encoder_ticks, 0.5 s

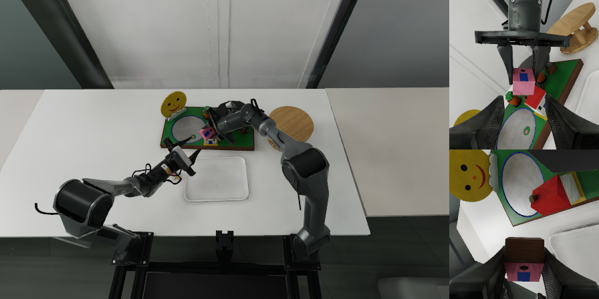R joints 29 114 -90 48 46 34, 396 39 165, 21 68 -70, -47 -56 -69, 38. L joints -24 88 -20 17 -57 27, 322 93 177, 78 -60 -15, -54 -55 -64, 50. Camera -137 -21 907, 52 0 -86, 0 -100 0
2373,3348,1028,2593,2566,2437,38,1777,3047,1824,2243,1402,2361,50

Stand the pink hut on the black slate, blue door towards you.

2381,3290,1167,2660,2296,2176,25,1780,3038,1824,2244,1408,2354,51
